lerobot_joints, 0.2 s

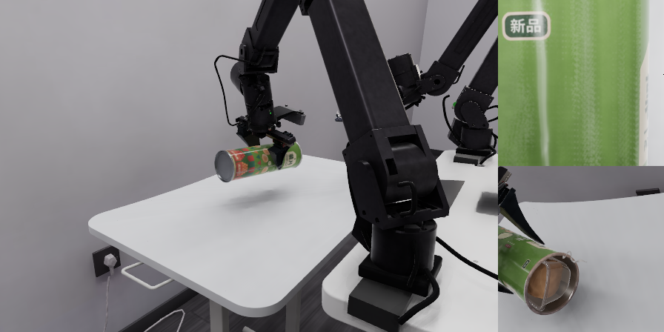R joints 8 67 6 41 -31 19, 278 -176 172, 71 61 -34, 42 -76 -49, 23. L joints -33 123 89 -40 13 71, 366 15 92, 5 -34 -94, -96 24 -14, 69. Camera -77 667 326, 58 -76 -30, -80 -60 0
{"right_j1.pos": 8.3, "right_j2.pos": 67.1, "right_j3.pos": 6.2, "right_j4.pos": 41.2, "right_j5.pos": -30.6, "right_j6.pos": 19.0, "right_grip.pos": 26, "left_j1.pos": -32.9, "left_j2.pos": 122.8, "left_j3.pos": 89.4, "left_j4.pos": -40.2, "left_j5.pos": 13.2, "left_j6.pos": 70.8, "left_grip.pos": 78}

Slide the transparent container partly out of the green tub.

{"right_j1.pos": 7.6, "right_j2.pos": 87.5, "right_j3.pos": 12.3, "right_j4.pos": 55.1, "right_j5.pos": -43.9, "right_j6.pos": 22.0, "right_grip.pos": 25, "left_j1.pos": -33.2, "left_j2.pos": 117.5, "left_j3.pos": 82.5, "left_j4.pos": -37.1, "left_j5.pos": 13.8, "left_j6.pos": 69.2, "left_grip.pos": 64}
